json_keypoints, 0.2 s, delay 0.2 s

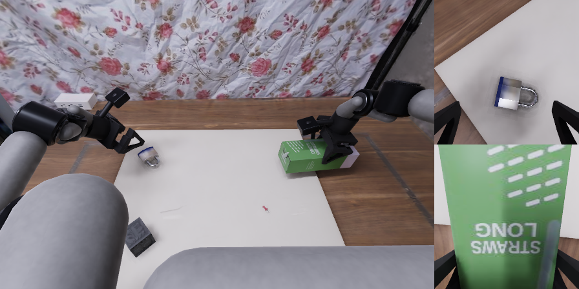R 480 -239 97, -2 19 -98, 99 11 0, 72. L 515 307 133, 52 -42 -74, -64 -77 -1, 89. Base. Camera 62 61 557, 70 0 -72, -1 -100 0
{"right": {"points": [482.4, -261.6, 215.2, 433.9, -244.4, 97.5, 525.4, -234.3, 97.2]}, "left": {"points": [452.2, 357.4, 222.2, 479.8, 264.5, 132.8, 549.3, 348.7, 133.4]}, "base": [0.0, 0.0, 0.000]}

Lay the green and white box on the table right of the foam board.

{"right": {"points": [469.6, -376.1, 213.1, 423.3, -361.0, 94.8, 511.2, -348.2, 95.3]}, "left": {"points": [452.2, 357.6, 222.4, 479.8, 264.6, 133.0, 549.4, 348.8, 133.6]}}
